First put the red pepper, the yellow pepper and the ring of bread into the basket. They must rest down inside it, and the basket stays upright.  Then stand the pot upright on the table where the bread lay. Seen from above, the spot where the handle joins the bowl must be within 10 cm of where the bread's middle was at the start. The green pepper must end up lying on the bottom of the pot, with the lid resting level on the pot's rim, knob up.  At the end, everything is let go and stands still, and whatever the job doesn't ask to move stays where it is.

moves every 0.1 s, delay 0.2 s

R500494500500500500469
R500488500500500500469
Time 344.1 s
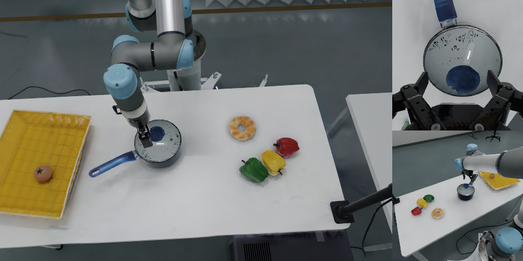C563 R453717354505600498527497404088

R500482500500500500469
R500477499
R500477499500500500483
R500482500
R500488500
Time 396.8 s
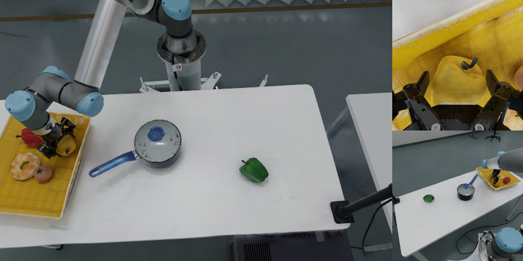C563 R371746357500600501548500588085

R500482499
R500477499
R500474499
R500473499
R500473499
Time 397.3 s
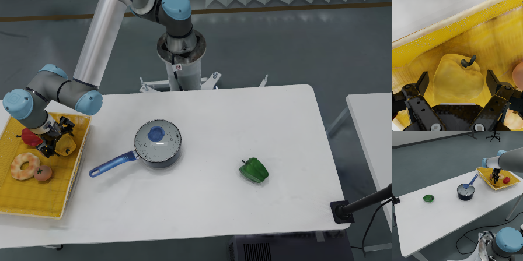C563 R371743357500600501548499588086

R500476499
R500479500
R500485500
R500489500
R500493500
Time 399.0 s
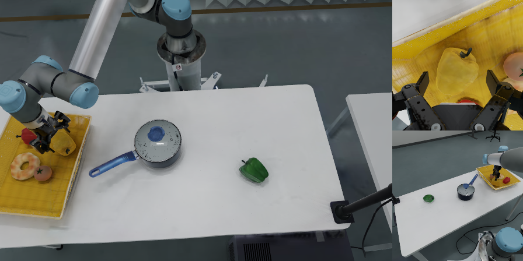C563 R371734357500600500548500588086

R632473481
R600481489
R619479498500499500500
R645476508
R625480509
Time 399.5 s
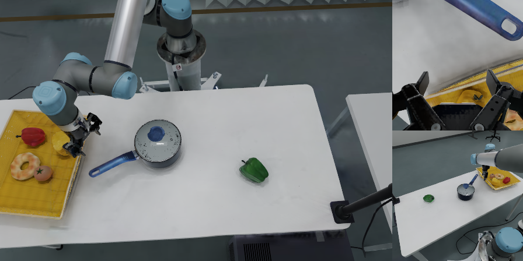C563 R405726350500600500548500588086

R637479520
R598486519
R597488525
R578491524
R557494519
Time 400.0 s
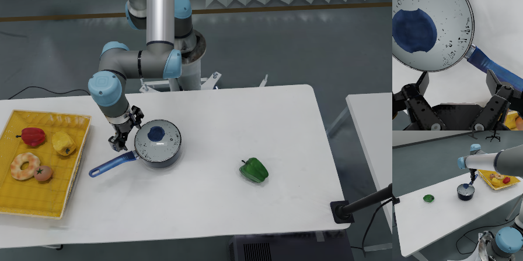C563 R443720353500600500547500588086

R536497513
R519499508
R509500504
R503501502
hold
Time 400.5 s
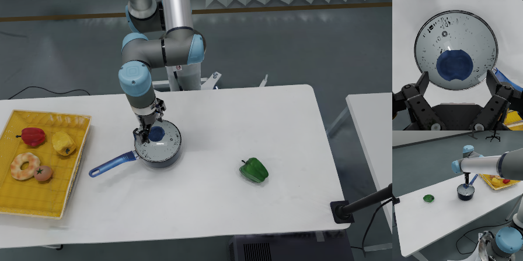C563 R459717357500600500547500588086

R497501500
R496501499
R496501499
R496501499
R496501499
R496501499
R497501499
R498501499
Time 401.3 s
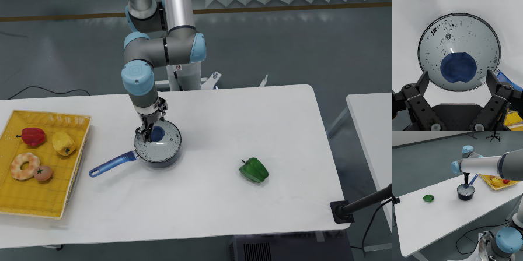C563 R460718358500600500547500588086

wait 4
R500505499
R500511499
R500516499
R500519501
R500519501
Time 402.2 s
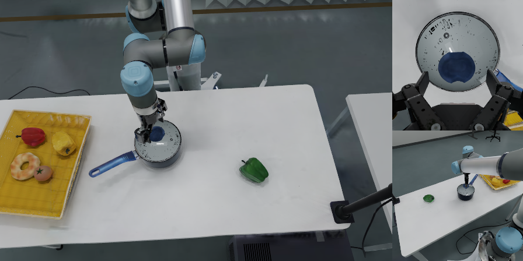C563 R460719358500600500547500588086

R500519501
R500518501
R500518501
R500516502
R500514502
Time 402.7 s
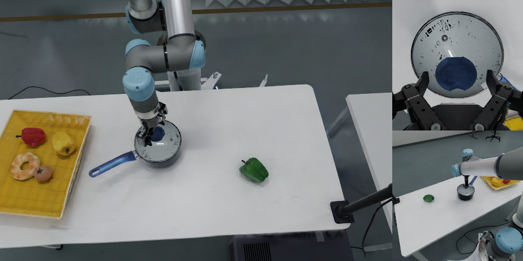C563 R460724357500600500547500588086

R500512502
R500508502500499500460
R500505501500499500460
R500503501500499500460
R500501501
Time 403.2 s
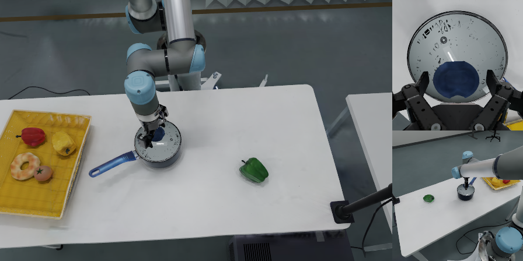C563 R460728358500600500547500588086

R500500501500500500460
R500499502500500500460
R500496502500500500460
R500494502500500500460
R500488502
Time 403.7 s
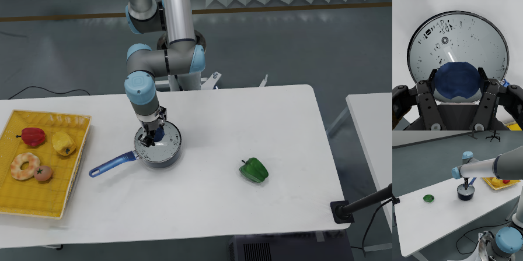C563 R460728357500600500547500588063

R500483501
R500479500
R500482500
R500487500
R500492500
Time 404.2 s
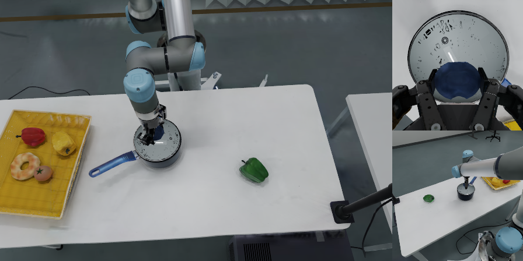C563 R459725358500600500547500588063

R500495500
R500497500
hold
hold
hold
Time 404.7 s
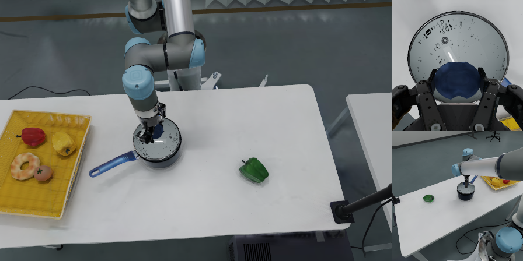C563 R459722358500600500547500588063

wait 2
R504500494
R516499477
R534497452
R555498428
R575499410
R589502402
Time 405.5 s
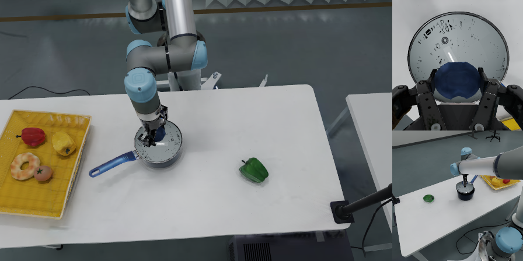C563 R463721353500600499547501588063

R573504423
R575507429
R569509440
R559509452
R542507467
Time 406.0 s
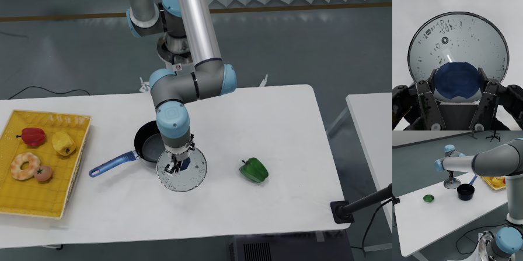C563 R485721327500600499547501588063

R526505480
R514504490
R507503495
R504502498
R502502499
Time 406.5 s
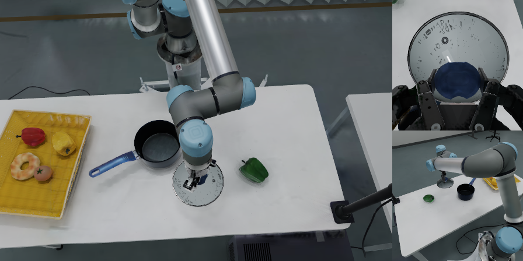C563 R496723317500600499547501588063

R502502500
R501502500
R501502500
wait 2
R501516499
R501549498
R500580499
R500589502
